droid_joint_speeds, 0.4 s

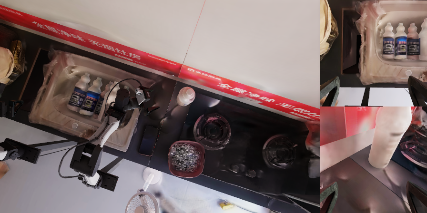R joints -3 119 69 20 49 11, 501 -386 106, 52 -79 -33, -77 -60 21, 97. L joints -15 78 97 -83 -7 -14, 280 177 295, 45 2 -89, 2 -100 -1, 98. Camera 375 -464 1123, 10 3 -99, 32 -95 0

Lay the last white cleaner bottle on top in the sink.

[-0.21, 0.25, 0.20, 0.43, -0.14, -0.09, 0.00, 0.00, 0.00, 0.00, 0.00, 0.00, 0.00, 0.00]
